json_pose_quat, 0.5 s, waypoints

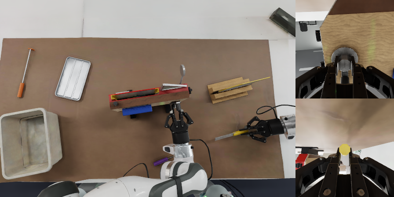R 384 -500 68, -21 82 -53, -97 -25 -1, 18. L 507 -131 168, 99 13 -2, -13 99 5, 27. Camera 451 16 885, 13 -3 -99, -1 -100 3
{"right": {"position": [0.384, -0.500, 0.068], "rotation": [0.300, -0.692, 0.533, 0.382], "gripper": 0.018}, "left": {"position": [0.507, -0.131, 0.168], "rotation": [0.699, -0.028, 0.712, 0.061], "gripper": 0.027}}

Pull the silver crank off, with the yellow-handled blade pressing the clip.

{"right": {"position": [0.375, -0.499, 0.072], "rotation": [0.295, -0.691, 0.536, 0.386], "gripper": 0.000}, "left": {"position": [0.508, -0.131, 0.169], "rotation": [0.700, -0.029, 0.711, 0.062], "gripper": 0.000}}
